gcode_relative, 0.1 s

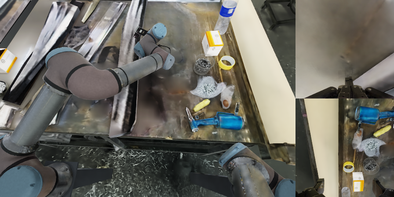R 373 -496 436, 49 -2 -87, 0 100 -2, 88. L 866 88 23, 53 36 -77, -56 83 0, 0. Camera 74 1 760, 44 4 -90, 4 -100 -2

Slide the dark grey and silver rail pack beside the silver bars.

T2 G91 G1 X-0.2 Y3.9 Z0.2 A0.0 B0.0 C-0.4 S0.4
